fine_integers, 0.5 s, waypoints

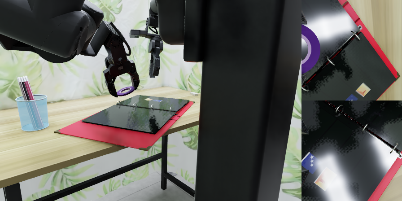R 333 -148 134, -21 23 -95, 88 -37 -29, 50. L 227 67 103, 42 -43 -80, -30 -90 32, 70. Camera -480 479 269, 78 -58 -24, -60 -80 0
33255,-14794,13352,-23680,-15442,739,5049,22712,6667,10285,26347,-2992,6881,6978

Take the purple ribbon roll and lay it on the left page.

32841,-21757,12281,-25346,-16475,2621,5028,20656,7157,7640,28076,-4803,7170,5898
